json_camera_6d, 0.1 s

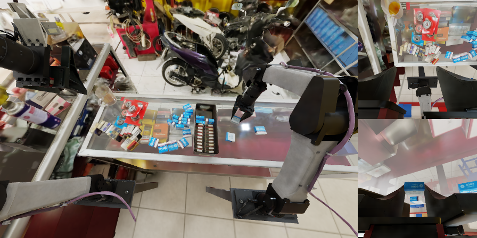R 304 -5 607, -6 61 79, 87 42 -25, 40. L -328 -90 342, 7 1 100, 100 5 -7, 87. Camera 550, -2 -48 -88
{"right": {"position": [0.304, -0.005, 0.607], "rotation": [0.489, -0.673, 0.555, 0.870, 0.423, -0.254], "gripper": 0.040}, "left": {"position": [-0.328, -0.090, 0.342], "rotation": [0.050, -0.999, 0.005, 0.996, 0.050, -0.069], "gripper": 0.087}}

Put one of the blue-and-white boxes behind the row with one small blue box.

{"right": {"position": [0.302, -0.026, 0.568], "rotation": [0.473, -0.777, 0.415, 0.881, 0.401, -0.252], "gripper": 0.025}, "left": {"position": [-0.328, -0.090, 0.342], "rotation": [0.051, -0.999, 0.003, 0.996, 0.051, -0.069], "gripper": 0.087}}
